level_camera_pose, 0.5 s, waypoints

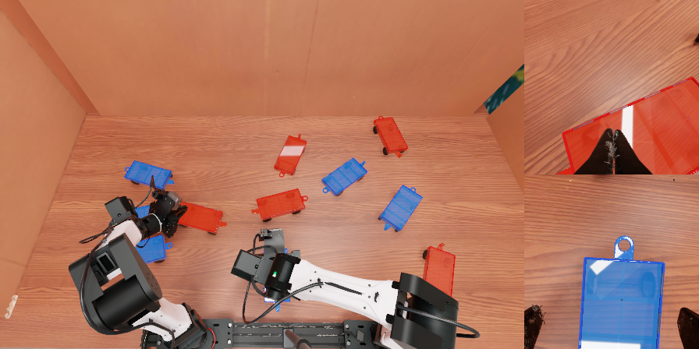R 15 808 164, -2 92 39, 100 -1 8, 97. L -261 815 325, 55 56 62, 75 -2 -66, 0. Camera 890, -2 88 48, 100 2 0
R504702291498592539600499508097 L435704331555556562575498434000

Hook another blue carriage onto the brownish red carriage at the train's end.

R506703292500588547600499502097 L435703331556554563575499434000
